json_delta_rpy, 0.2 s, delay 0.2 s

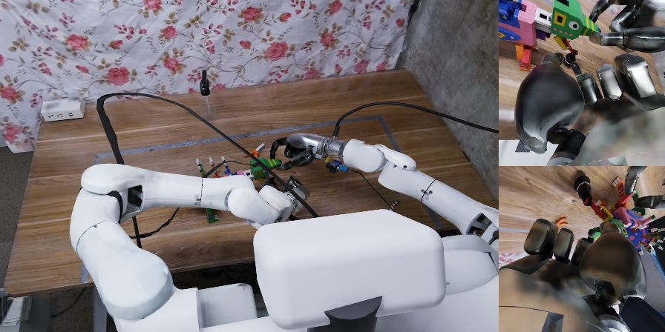R 543 -67 142, -12 76 -64, -99 -16 0, 21, tips 2 -156 237, 3 -187 239, 9 -149 145, 31 -152 139, 49 -153 126. L 471 -41 111, 85 33 -41, 17 -91 -38, 20, tips -31 156 224, -30 186 222, -17 158 128, 3 162 122, 21 171 111. Camera -174 120 1060, 61 -9 -78, -15 -99 0

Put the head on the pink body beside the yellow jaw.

{"right": {"position": {"x": -1.4, "y": 5.5, "z": 0.5}, "grip": 0.00}, "left": {"grip": 0.23}}
